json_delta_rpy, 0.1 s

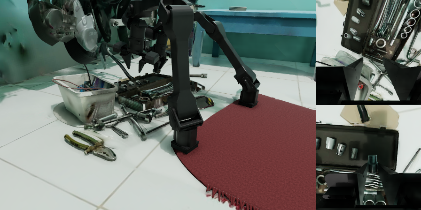R 481 -142 97, 19 3 -98, 10 -99 -1, 20. L 368 114 169, 27 -8 -96, -90 -37 -22, 47. Camera -348 712 409, 64 -66 -40, -72 -70 0

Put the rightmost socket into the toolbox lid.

{"right": {"position": {"x": 1.4, "y": -0.3, "z": -5.5}, "rotation": {"roll": -0.1, "pitch": 0.3, "yaw": -0.2}, "grip": 0.00}, "left": {"grip": 0.56}}
